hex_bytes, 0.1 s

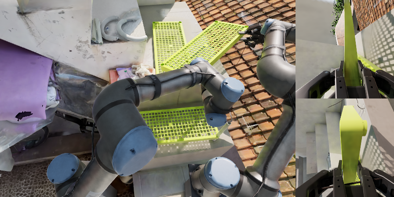R 529 608 859, -91 23 34, 19 97 -13, 32. L 289 622 612, 10 11 99, 19 97 -13, 32. Camera 1019, 0 82 57, 100 0 0

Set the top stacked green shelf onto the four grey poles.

7B28067F47FE7F080DFF37EF7FE7C1800800800FFE
